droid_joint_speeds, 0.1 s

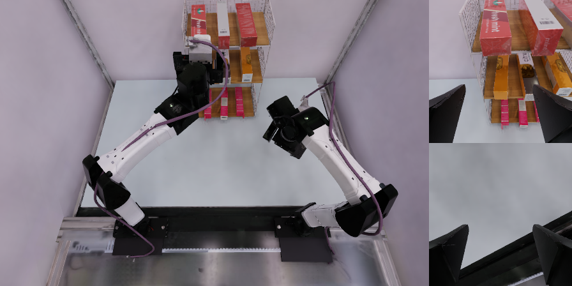R joints 29 76 81 -77 23 61, 240 -217 223, 44 -21 -87, -57 -82 -9, 85. L joints -46 94 99 -4 -46 4, 415 61 442, 100 1 2, 1 -100 -4, 87. Camera -173 9 947, 50 1 -86, 0 -100 -2

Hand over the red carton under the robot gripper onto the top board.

[0.00, 0.00, 0.00, 0.00, 0.00, 0.00, 0.04, 0.00, 0.00, 0.00, 0.00, 0.00, 0.00, 0.00]
